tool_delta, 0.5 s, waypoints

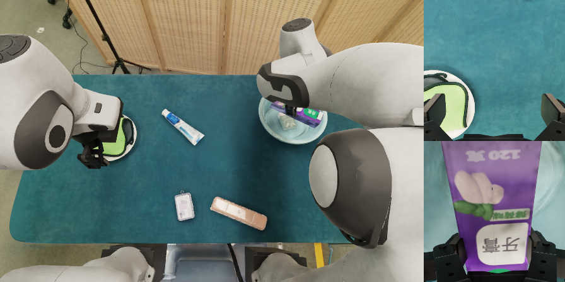R 307 722 415, 30 94 -18, 49 1 87, 46. L -264 552 204, 0 100 -3, -2 -3 -100, 85. Camera 853, 0 93 37, 100 0 0

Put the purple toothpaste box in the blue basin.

R515505533500500500460
